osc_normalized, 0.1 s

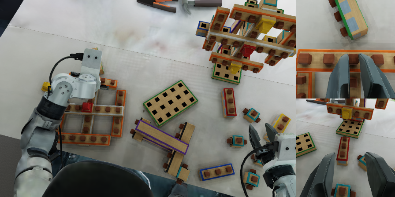R 296 -278 142, 90 29 -32, 30 -95 -1, 39. L 370 220 58, 55 26 -79, 14 -97 -21, 13. Camera 90 -33 687, 37 9 -92, 24 -97 0

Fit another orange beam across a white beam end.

[0.000, 0.000, 0.000, 0.000, 0.000, 0.000, 0.05, -0.008, 0.002, 0.003, -0.050, -0.074, 0.001, 1.00]
